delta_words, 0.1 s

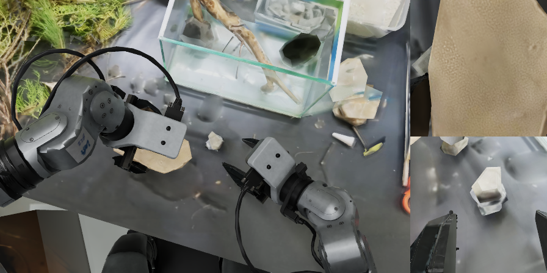R 88 650 90, -64 57 52, 63 1 77, 44. L -45 639 101, 39 91 -15, -31 -2 -95, 67. Camera 713, 5 98 18, 100 -6 0

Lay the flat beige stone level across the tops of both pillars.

R right 14 up 6 near 5 tipaway 4 ccw 2 tipleft 5 open 12 L right 16 up 9 away 8 ccw 1 tipright 1 close 41
